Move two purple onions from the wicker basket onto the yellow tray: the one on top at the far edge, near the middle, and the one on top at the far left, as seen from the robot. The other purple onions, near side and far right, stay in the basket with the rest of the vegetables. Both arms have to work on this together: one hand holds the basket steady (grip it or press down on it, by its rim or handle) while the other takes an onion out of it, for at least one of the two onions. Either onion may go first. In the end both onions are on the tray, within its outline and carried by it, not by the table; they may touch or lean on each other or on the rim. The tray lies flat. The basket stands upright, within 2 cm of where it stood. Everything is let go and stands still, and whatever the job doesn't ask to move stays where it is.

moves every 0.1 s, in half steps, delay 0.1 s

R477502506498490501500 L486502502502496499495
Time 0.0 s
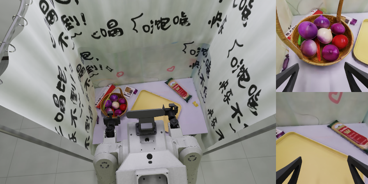C562 R563835394493536593600501507089e570823235 L441833367493561579600501508089e456818217

R455506510496478499500 L470504504504492499495
R436504516495470497500 L456506506506488500492
R434506518495470495500 L450508506506488500492
R444506515495476497500 L460506507506490498492e495502504
R444506513497476497500 L460506513506488498492
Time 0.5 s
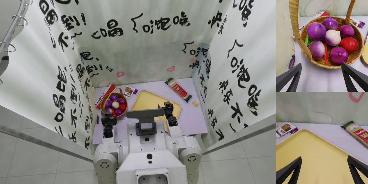C562 R550835397476539589597501525089e576825241 L433835368487557581599502515077e458818218

R437508511496472495500 L458504520508488500492
R441510510495472495500 L456504520508488500492
R444504513496476495500 L467502524506488500492
R437506511496476495500 L483502529506490498492e493514527
R427508507495474495500 L487500535506492500492e488516530
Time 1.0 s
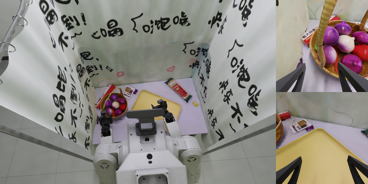C562 R534836399458543580589501546089e583827251 L424837372478553582597501525061e458820222

R460506507497484497500 L494498524504498499492
R465506508498486494500 L492496517502498501493
R445510503496482495500 L496498516
R428514501494480493500 L494498516502496501500
R455502508499486496500 L497498513e486504508
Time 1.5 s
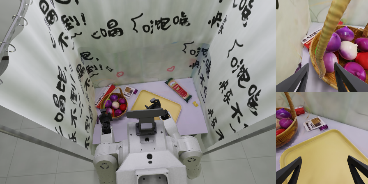C562 R518838400447548570580501560089e586829261 L423837377476551583596501528050e458823227

R457502510499488496500 L500496506e480500501
R443508503496486495500 L501498502
R428512501496482493500 L496498501
R452502505499486496500
R459504509498490494500 L496498499501500498495
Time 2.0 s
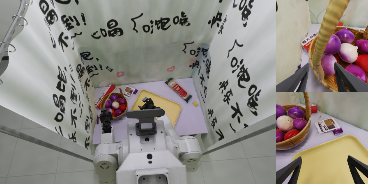C562 R502838400440551561571500570089e584831272 L423837379475550583596501528050e455823228

R445510505496486493500 L498498499499500498495
R427514499496482493500 L496498499500500500492
R450502506499488496500 L501500502500500500492
R455502508498490494500 L500500500500500500492
R443508503496486493500 L502500499500500500492e484498496
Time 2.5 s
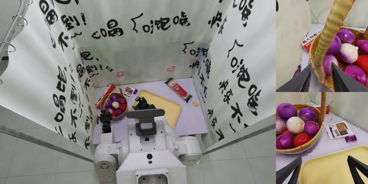C562 R489839401436555553563498577089e581832283 L423837379475550583596500528037e455823228

R427512497496482493500 L500500500500500500492e482498495
R449500504499488496500 L500500500500502500492
R455502508498490494500 L500498500500500500492
R443510503498486492500 L502500499500500500492
R430514503498482492500 L500500500500500500492
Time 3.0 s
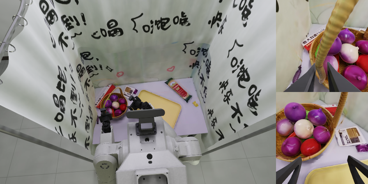C562 R475841401434561544554498584089e577832294 L422837379475550583596501528021e453823228

R447500504499488496500 L500500500500500500492
R452500507498490494500 L500500500500500500493
R442510501498486492500 L500500500500500500495
R428514501498482492500 L502500501500500500495
R447500504499488496500 L502500501500500500495e485498498
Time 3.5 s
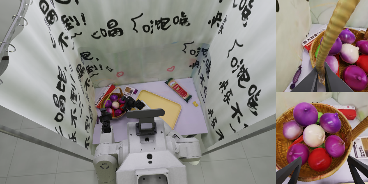C562 R459843400432565534542497590089e571830305 L422837379475550583596501528012e453823228

R453500509501490496500 L502500501500500500495e482498497
R451510503498488492500 L502500499500502500506
R451514501498488492500
R455504504499490496500e461492523
R468500505499494498500e468496511
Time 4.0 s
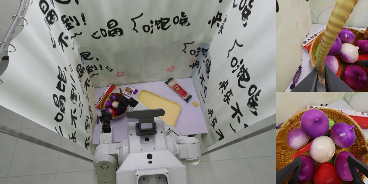C562 R447844401433569526533496594089e563828315 L422837379475550583596501528012e450823227

R471502500499494498500
R479506500499494496500
R486508502499496496500
R487504506
R486504502499496498500 Le485498498
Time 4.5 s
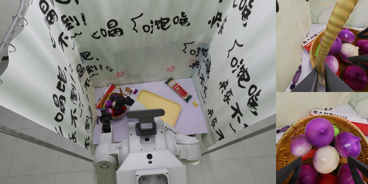C562 R440844401432570523529496596089e558826319 L422837379475550583596501528012e450823227

R485506500 Le483498498
R486504504499496498500
R490504501
R496504499e489500497
R499506498
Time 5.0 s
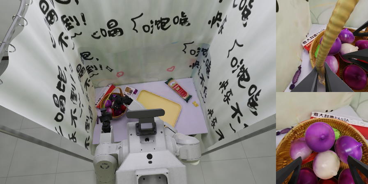C562 R437843402433571522527496596089e555825321 L423837379475550583596501528012e448823227

R498508494
R503510497
R504510499
R504506499
hold
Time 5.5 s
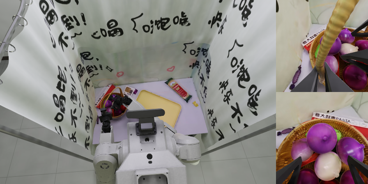C562 R436844401433571521526496596089e554825321 L423837379475550583596501528012e448823227

hold
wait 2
R476502502498494494500
R452504507497490490500
R462494513500494494500
R459486511501494498500
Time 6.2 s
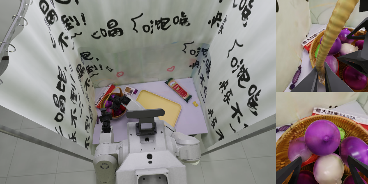C562 R433847402436574518523497597089e552823324 L423837379475550583596501528012e448823227

R463500508498492494500
R465512510497494490500
R475504509498496494500
R481502505499498496500
R486510502
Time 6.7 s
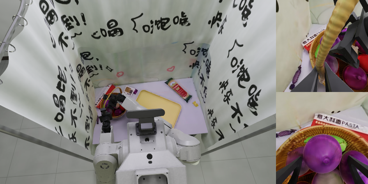C562 R426847404438577514519497598089e545819331 L423837379475550583596501528012e448823227

R487514499499500496500
R488512501499500496500
R488510501497498497500
R488508501497498497500
R489504505
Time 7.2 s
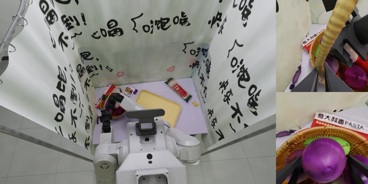C562 R424851404440579512518499598089e542818332 L423837379475550583596501528012e448823227

R490500503499500498460
R493500498499500498460
R496498499502500499460
R498498501502500499460
R499498498500500500460e505496509
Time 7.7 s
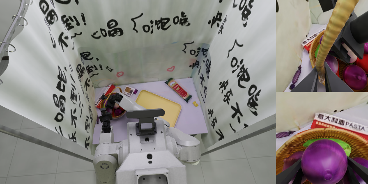C562 R422851404441580511518499598075e540817333 L423837379475550583596501528012e448823227

R500500500500500500460
R500500500
hold
hold
hold
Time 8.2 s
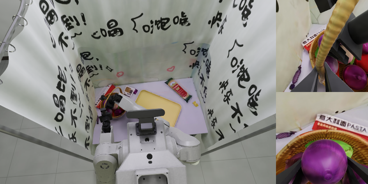C562 R421851403441580511517499599075e541817333 L423837379475550583596501528012e448823227

hold
hold
hold
hold
hold
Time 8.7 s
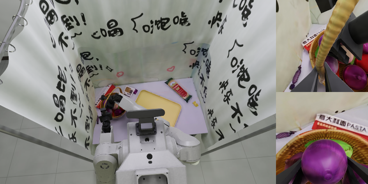C562 R422851403441580511517499599075e541817333 L423837379475550583596501528012e448823227

R499484504502504508490
R498468509503506518490
R500464508506510529490
R502474501507512533490
R508490492505514534490
R510494491503514534490
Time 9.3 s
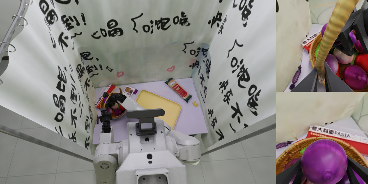C562 R423843408428566522526497596075e543821325 L423837379475550583596501528012e448823227

R518492489506514536490e528530436
R528486495510518535490e535528439
R554486500506518523490
R566482500504516515490
R566480498504514514490
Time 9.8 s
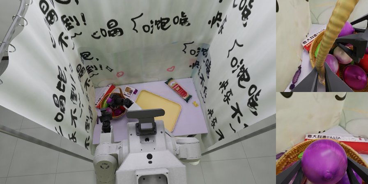C562 R431840408418544537541499591075e550828310 L423837379475550583596501528012e448823227

R566488500502514506490
R569496504498512499490
R570498506497510497490e543506482
R547498506499508498490
R550500507499508496490
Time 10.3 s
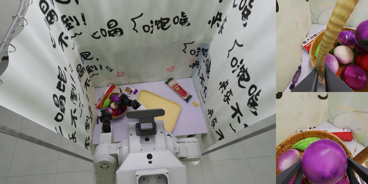C562 R448838410422542546551500586075e559831302 L423837379475550583596501528012e448823227

R558502507495510495490
R569500508495510495490
R549504505497506497490
R549508505497508497490
R558510507495510495490
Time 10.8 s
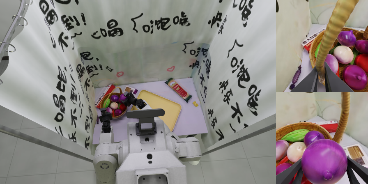C562 R463839413428547552558499581075e566832300 L423837379475550583596501528012e448823227

R566510505495510495490
R547508506497508497490
R550514507496508495490
R554518506495508495490
R562520508495510495490
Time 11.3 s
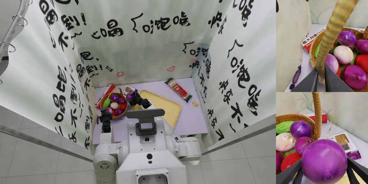C562 R477842416435552555565499576075e572832297 L423837379475550583596501528012e448823227

R547518504497508497490
R547520504495508495490
R553522504495510495490
R562526508495510495490
R543518505495506497490
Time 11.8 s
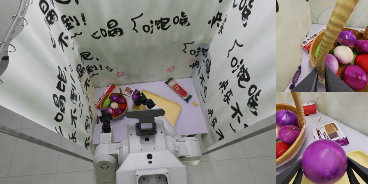C562 R490847418443557558571499570075e576832294 L423837379475550583596501528012e448823227

R545520504495508495490
R554524506495510495490
R562528508493512496490
R542524503495508497490
R538526502495508497490
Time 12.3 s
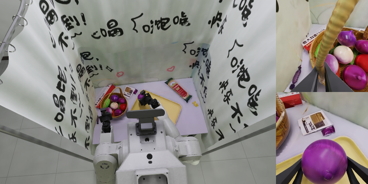C562 R505852421451562561577499564075e580832292 L423837379475550583596501528012e448823227

R540528503493508498490
R540530502493508498490
R538528502495508497490
R523518502497504497490
R512518499496504499490e506498500
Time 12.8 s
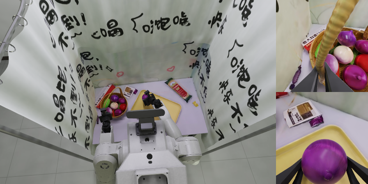C562 R514858422457566561581499559075e581832290 L423837379475550583596501528012e448823227

R510518499
R508518500498504499490
R506516500
R502512499498502501490
R502514499496502499490
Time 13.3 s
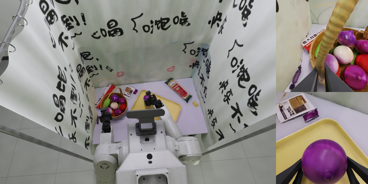C562 R518862422460568561583498556075e582832290 L423837379475550583596501528012e448823227

R504514499
R501508502498502501490
hold
R496500499
R493500498
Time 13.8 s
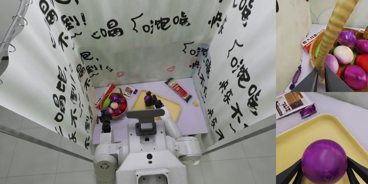C562 R519864422462570560584499555075e582832290 L423837379475550583596501528012e448823227

R496500499
R496498501
hold
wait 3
R500500500500502500516
R500500500500500500516
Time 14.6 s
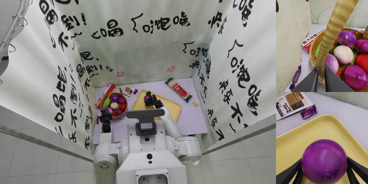C562 R518864422461570560584499555075e582832290 L423837379475550583596501528012e448823227

R499500498500500500514
hold
hold
hold
hold
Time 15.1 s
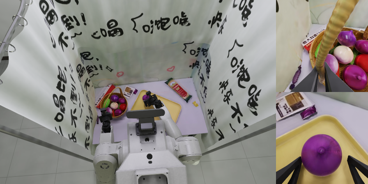C562 R518864423461570561584499554089e581832289 L423837379475550583596501528012e448823227

R514492475498508501500
R526482449496516501500
R497470430495520504500
R457462425495518505500
R422462449498508507500
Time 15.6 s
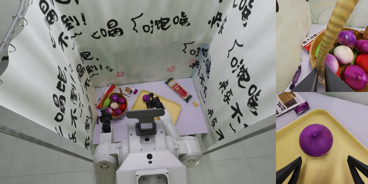C562 R523860414470571564590499543089e578833280 L423837379475550583596501528012e448823227

R415468476
R427470497
R460476505499502498500e564498559
R457480503499498498500e593494582
R454478504498496494500e591492595
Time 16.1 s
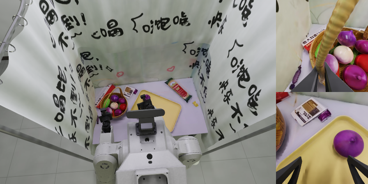C562 R503853407468570563591504542089e568833278 L423837379475550583596501528012e448823227

R447472510500496494500e555492593
R461474515503496495500
R456474514
R443482503501496498500
R423480500500494500500e487494559
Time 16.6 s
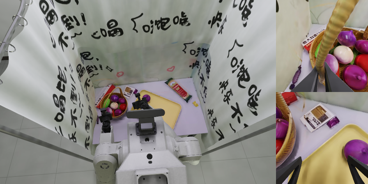C562 R493849408470571563590500543089e577832293 L423837379475550583596501528012e448823227

R446476507
R455476518504498499500
R446484515e470494543
R427488507501498498500e463492547
R438484502
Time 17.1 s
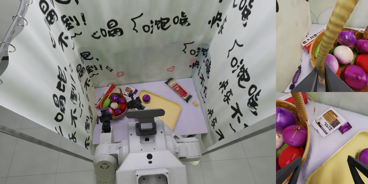C562 R477847408469572561588499547089e572831303 L423837379475550583596501528012e448823227

R445484511502498501500
R441490510502498499500
R427496507e457490539
R440490502502498499500e473490537
R444486509504496501500
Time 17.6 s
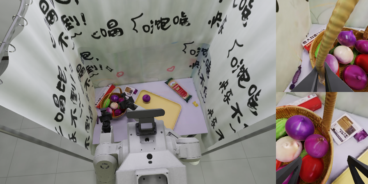C562 R461846408467572560587498549089e563830310 L423837379475550583596501528012e448823227

R451492518
R450500516501498498500
R452494507
R462490504502498499500
R474494509e487488528
